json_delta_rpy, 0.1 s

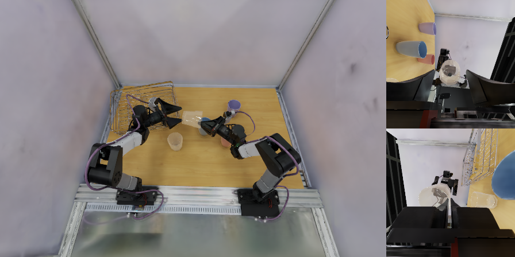R 311 -12 202, 60 80 9, 6 6 -100, 4. L 336 99 240, 54 -84 -6, 8 -2 100, 86. Camera -170 16 945, 52 1 -86, 3 -100 0

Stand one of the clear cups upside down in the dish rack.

{"right": {"grip": 0.00}}
